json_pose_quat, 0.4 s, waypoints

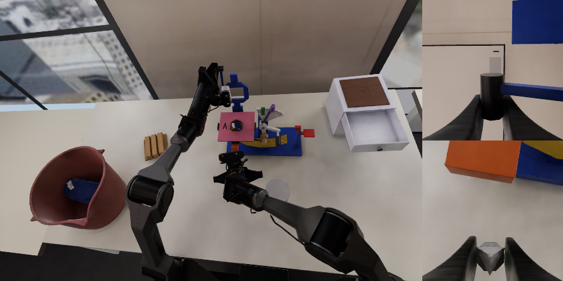R 336 90 85, 57 5 -82, 15 -99 4, 21. L 600 165 340, 96 -23 14, 14 0 -99, 18. Camera -6 1 892, 50 22 -84, 12 -98 -18
{"right": {"position": [0.336, 0.090, 0.085], "rotation": [0.001, -0.952, -0.076, -0.297], "gripper": 0.021}, "left": {"position": [0.600, 0.165, 0.340], "rotation": [0.476, -0.399, 0.522, -0.585], "gripper": 0.018}}

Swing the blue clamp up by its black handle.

{"right": {"position": [0.324, 0.124, 0.051], "rotation": [0.012, -0.942, -0.050, -0.332], "gripper": 0.000}, "left": {"position": [0.600, 0.165, 0.343], "rotation": [0.476, -0.398, 0.522, -0.585], "gripper": 0.000}}
